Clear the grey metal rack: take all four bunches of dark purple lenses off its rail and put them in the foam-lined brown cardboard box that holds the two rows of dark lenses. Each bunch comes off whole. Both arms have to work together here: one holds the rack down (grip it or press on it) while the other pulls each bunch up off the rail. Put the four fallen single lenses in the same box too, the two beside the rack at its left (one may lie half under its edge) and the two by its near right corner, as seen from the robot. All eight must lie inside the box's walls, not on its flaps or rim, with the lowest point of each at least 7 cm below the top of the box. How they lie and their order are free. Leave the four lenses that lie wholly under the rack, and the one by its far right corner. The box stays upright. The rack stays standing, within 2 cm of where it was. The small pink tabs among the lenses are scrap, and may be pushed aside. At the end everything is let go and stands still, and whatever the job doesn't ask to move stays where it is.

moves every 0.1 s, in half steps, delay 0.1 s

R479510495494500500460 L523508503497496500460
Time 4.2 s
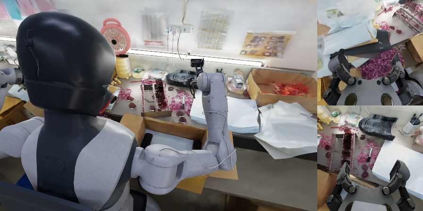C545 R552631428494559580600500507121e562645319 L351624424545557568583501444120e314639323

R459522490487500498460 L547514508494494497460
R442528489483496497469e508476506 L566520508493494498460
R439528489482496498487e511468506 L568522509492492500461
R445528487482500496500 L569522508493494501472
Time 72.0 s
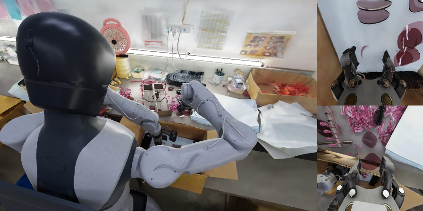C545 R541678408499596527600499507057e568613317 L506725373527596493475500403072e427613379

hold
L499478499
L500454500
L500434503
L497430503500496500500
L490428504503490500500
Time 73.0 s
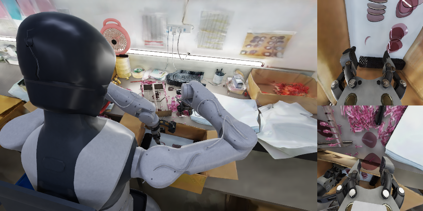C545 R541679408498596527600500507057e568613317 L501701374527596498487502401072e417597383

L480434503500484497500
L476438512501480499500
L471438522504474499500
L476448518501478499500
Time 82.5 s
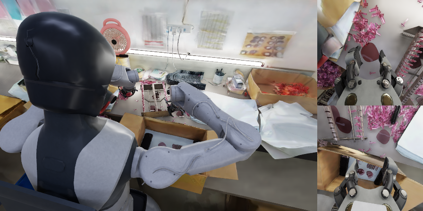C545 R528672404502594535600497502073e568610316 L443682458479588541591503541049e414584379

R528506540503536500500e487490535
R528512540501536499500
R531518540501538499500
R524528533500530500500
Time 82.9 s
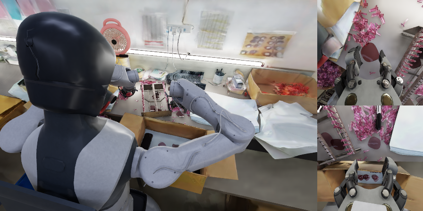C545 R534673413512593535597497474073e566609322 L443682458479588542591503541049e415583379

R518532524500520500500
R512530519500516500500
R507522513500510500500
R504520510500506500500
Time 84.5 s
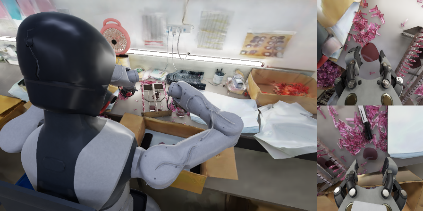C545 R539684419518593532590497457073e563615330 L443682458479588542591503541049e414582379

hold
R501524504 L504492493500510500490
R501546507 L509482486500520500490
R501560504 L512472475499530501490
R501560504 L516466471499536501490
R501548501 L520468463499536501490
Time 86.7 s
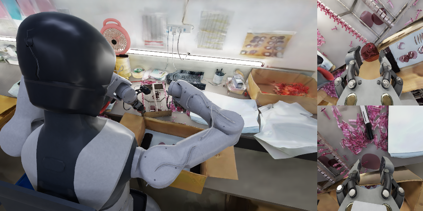C545 R538682419518593533590498457055e563612330 L473675410527591532569505428049e406561366

R503502497 L539506434496536501490
R503502497 L536506437497536503490
R503502497 L538506438499536501490
R503502497 L538510438497536500490e504512513
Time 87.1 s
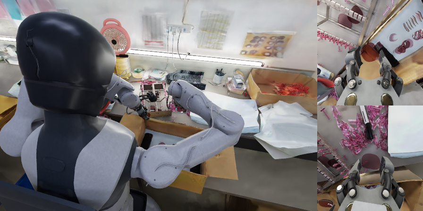C545 R538682419518593533590498457055e563611330 L482677396534592521545504411049e408562366

R503502497e497486500 L538514438497536500490e505518520
Re497484500 L540520438497536500490
L542526443497536500490
L539536448497534500490e524536522
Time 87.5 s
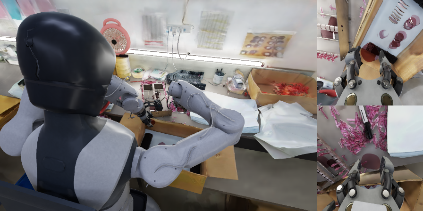C545 R539682419518593533590498457055e563610330 L490680384537592510520503402049e411566368

L537540455499532501490e521546530
L534550458497530500490
L534554464497526500490
L529562478497522500490
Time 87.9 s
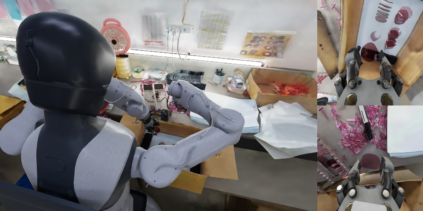C545 R539682419518593533590497457055e563609330 L496689376538592502499502400049e416575372

Re497486500 L527566485497520500490e518574538
Re496484501 L523570492499518501490e509584544
L526568486496516499490
L524568488497516500490
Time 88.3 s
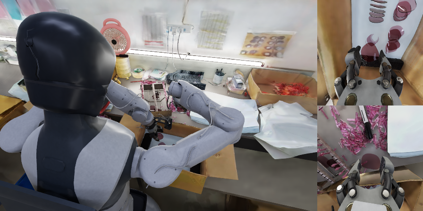C545 R539682419518593533590498457055e562608330 L501701375538593496486502401049e420586377

L520566492499514501490e512578521
L513544496499508499490e494566525
L510534493496504499490
Re496484501 L510534496
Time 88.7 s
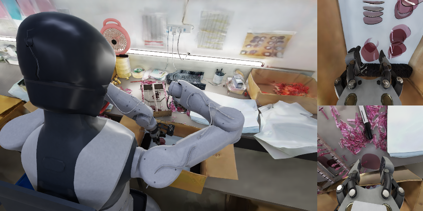C545 R539682419518593533590497457055e562607330 L504712373537593492477501403049e423600380

Re496482501 L507536496500504500490e500544508
L504530496e494542511
L506514497
L503510500
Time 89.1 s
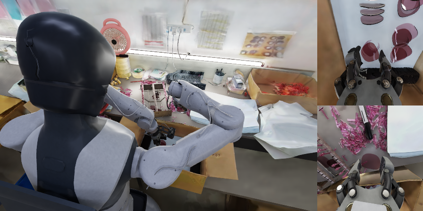C545 R539682419518593533590497457055e562605330 L505718373536593492475501403049e423606381

L503512500
L501516499499502499490
Re496484501 L501514499e494520506
Re494480503 L500512500e494520506
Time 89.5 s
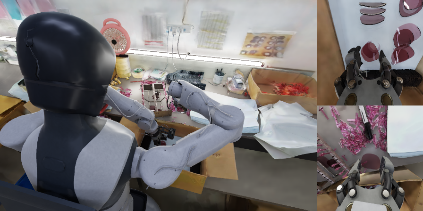C545 R538682419518593533590498457055e562605330 L505721373536593491474501403049e423608381

L501510499
L501510501
L501506501500500500525
L500502500500500500525
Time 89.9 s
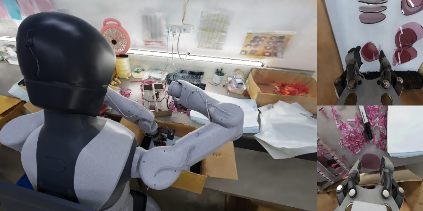C545 R539682419518593533590497457055e561603330 L506722373537593491475500403051e423611381

Re496486501 L500500497500500500522
Re496486501 L500500497500500500505
hold
hold
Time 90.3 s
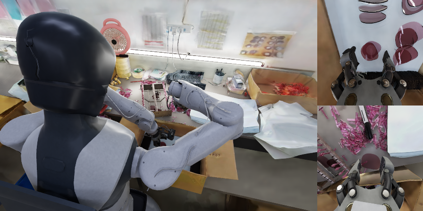C545 R538682419518593533590498457055e560601331 L505722373537593491474500403073e423610381

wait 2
L501476499
L501452499
L498432507
L493428510
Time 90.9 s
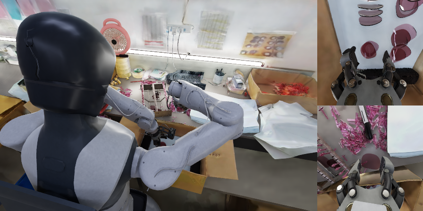C545 R539682419518593533590497457055e560601330 L505717372536593490474500403073e422606382

R494494494500494500490 L480430514501496499500
R489486486500486500490e499470484 L467434518e446458522
R490484484500486500490e499466482 L466444519e446468522
R492476483501482499490 L467442518499496499500
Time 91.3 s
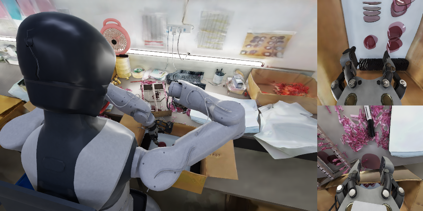C545 R537680417516593534593498464055e561598328 L500702375536593492476501403073e413596385

R483472477500476500490 L463440516
R483474474500478500490 L464442521500496497500
R485480476500478500490 L463444519500494497500
R483486471500474500490 L460442519
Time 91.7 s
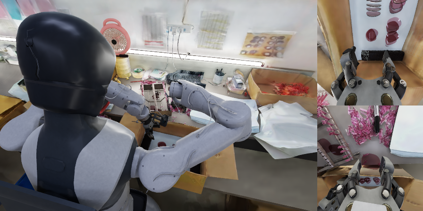C545 R533675412510593536598497480055e562594323 L492692378537592492478500402073e403588386

R485488473500476500490 L463442519501496499500
R483492471499478501490 L462444521501492499500
R481494471499476501490 L457444522500490500500
R481498471501476501490 L462446524500492497500
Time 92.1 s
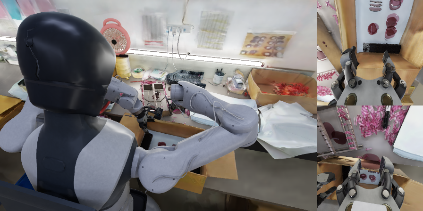C545 R529674407503593537600498499055e564594317 L484681381537593494483500401073e392581386

R478500466501472501490 L460446525500490497500e436478495
R474504459499468501490 L456448526500486497500
R485502473499480501490 L474466517500490497500
R483504474499480501490 L471470519500488497500
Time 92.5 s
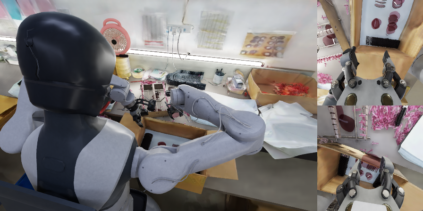C545 R524674401495593537599498517055e566595312 L477672385539592496490501401073e382577385

R475504466500470500490 L460464525500482497500
R471506456500464500490 L450458538500472497500
R471506456499464501490 L447464538500470497500
R469508457499464501490 L446466539500468497500
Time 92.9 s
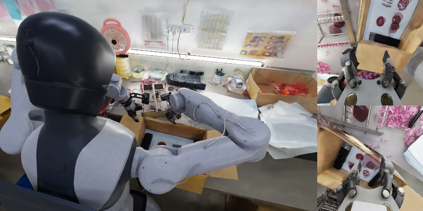C545 R518675393486593534591498542055e567597307 L468665392541591503507501400073e371574382

R471508459499464501490 L446468539500466497500
R472510457499464501490 L456474532500472497500
R472512460500466500490e509528480 L464480524500478497500
R472520460500466500490e509528483 L480490514500488497500
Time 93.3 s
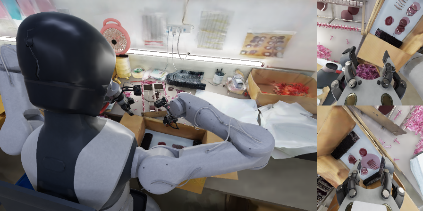C545 R513677386478593529578499562055e569600304 L460660397541591511525500403073e362572378

R471522461500464503490 L491496506
R472530463499464501490
R475538463499464501490
R478550466499466501490
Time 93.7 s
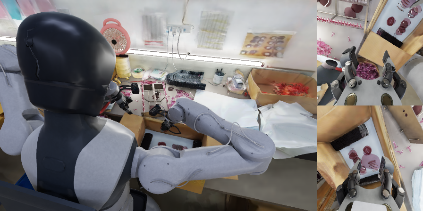C545 R507682379471593523558498581055e570604302 L458659398541590512528500404073e360572377

R482556470499470501490
R488566479496474501490
R493570487497480500490
R500574492496484499490e498518535
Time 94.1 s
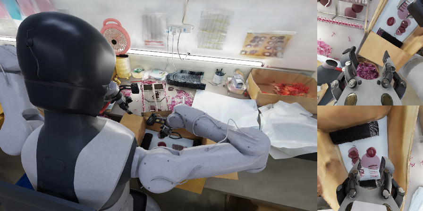C545 R504694375465592516539498592055e570606307 L458659399541590512529500404073e359572377

R500574492496486499490e498524535
R500572497497486500490
R499568496499488501490
R500544497497492500490
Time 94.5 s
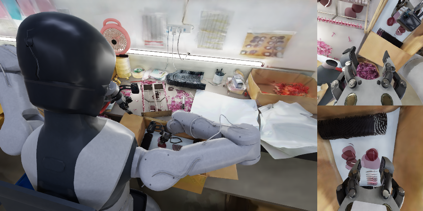C545 R504707374464593512530499595055e569609313 L458659399541590512529500404073e359572377

R501538496
R501536501500496500490
R501536499
R503530497
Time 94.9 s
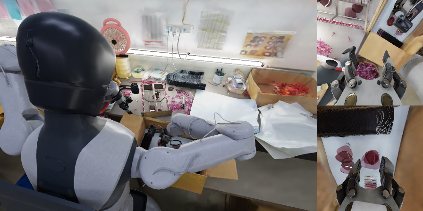C545 R503715374464593510526500597055e568611317 L458659399541590512529500404073e359572377

R503518497
R501516499
R500516500
R501516499
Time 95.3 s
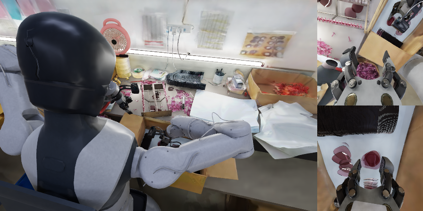C545 R503718373464593510526500597055e567612319 L458659399541590512529500404073e359572377

R503514500
R503514500
R503514500
R501512499
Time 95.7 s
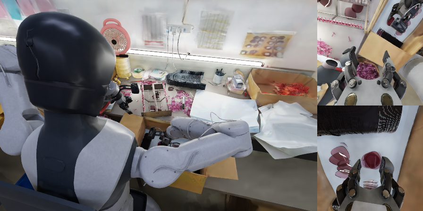C545 R504720373463593510526500597055e567613320 L458659399541590512529500404073e359572377

R501508499500498500519
R501502499500498500519
R503502500499500499517
hold
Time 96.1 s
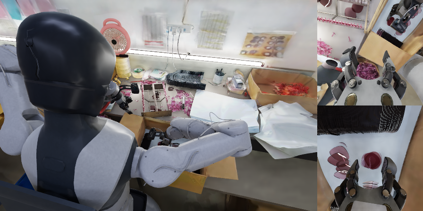C545 R503721373463593509525500597072e567613321 L458659399541590512529500404073e359572377

hold
hold
hold
hold
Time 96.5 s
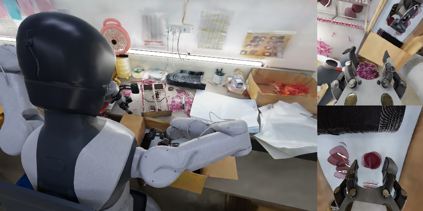C545 R504721373464593509525500597073e567613321 L458659399541590512529500404073e359572377

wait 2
R500478500
R500456500
R499440504
R498436507
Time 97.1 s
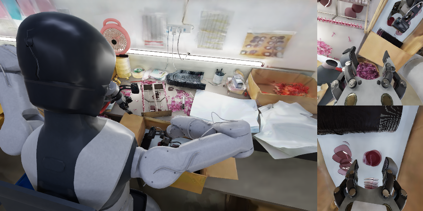C545 R504715372464593508525501597073e568611317 L458659399541590512529500404073e359572377

R498424507506500506500
R497416506507500510500e514500439
R498408507507502513500
R497404508507502513500
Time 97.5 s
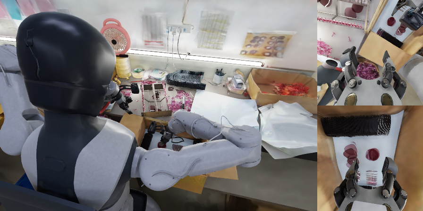C545 R504702372460591509525501597073e570609309 L458659399541590512529500404073e359572377

R500402511507502513500
R500402508507500513500
R501402510508500514500
R500404508508500514500
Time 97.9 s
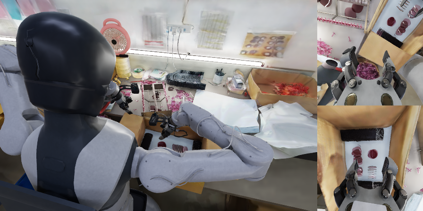C545 R503681372451586511525502597073e571610298 L458659399541590512529500404073e359572377

R500422508507502510500
R501438507507502507500
R501466504e502512490
R501486504
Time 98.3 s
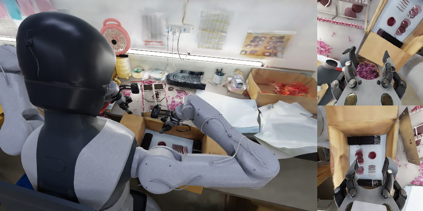C545 R503670373446583514525500597073e571611294 L458659399541590512529500404073e359572377

hold
hold
hold
hold
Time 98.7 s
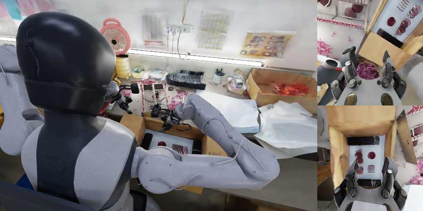C545 R503669373446583514525500597073e571612293 L458659399541590512529500404073e359572377

hold
hold
hold
hold
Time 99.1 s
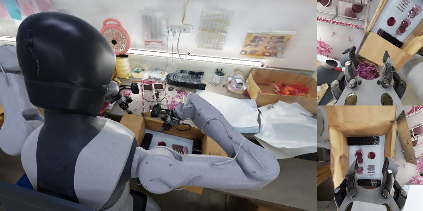C545 R503669373446583514526500597073e571612293 L458659399541590512529500404073e359572377

hold
hold
hold
hold
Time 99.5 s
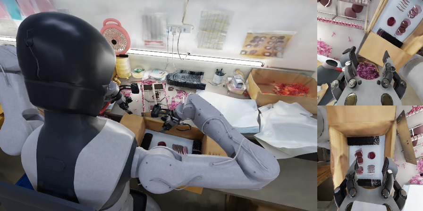C545 R503669373446583514525500597073e571612293 L458659399541590512529500404073e359572377

hold
hold
hold
hold
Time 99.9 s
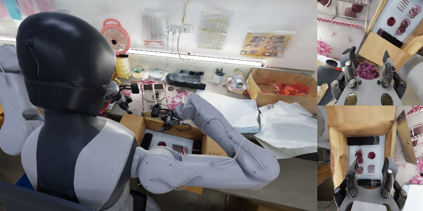C545 R503669373446583514525500597073e571612293 L458659399541590512529500404073e359572377

done
